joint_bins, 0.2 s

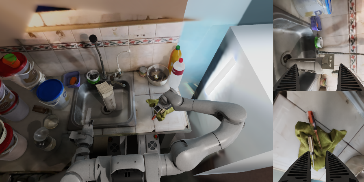R joints 43 -70 -145 -140 -9 -33 60, 458 -257 93, 31 -6 -95, 78 59 21, 43. L joints 151 -12 -16 -164 -97 18 26, 377 264 173, 94 -1 -33, 33 -9 94, 114. Camera -94 -47 1230, 52 -1 -85, -6 -100 -2

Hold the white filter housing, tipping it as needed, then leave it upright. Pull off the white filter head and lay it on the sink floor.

132 128 125 131 144 129 116 105 122 147 124 129 127 120 132 230
